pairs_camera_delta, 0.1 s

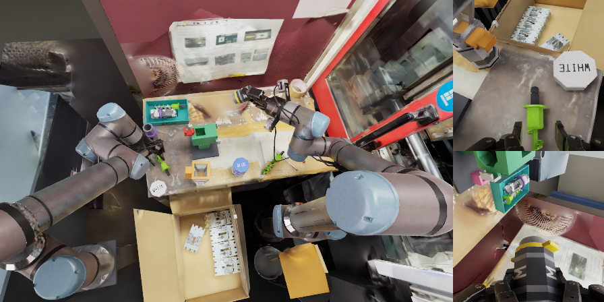R 79 -224 842, -75 -47 46, -38 -26 -89, 51. L -304 42 944, 26 55 80, -84 53 -9, 42. Camera 982, 10 -34 -94

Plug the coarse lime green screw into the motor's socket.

R: position x=+0 y=+0 z=+0 grip=-41 | L: position x=+3 y=+3 z=+4 rotation rx=-0.1 ry=+0.6 rz=+0.0 grip=-1
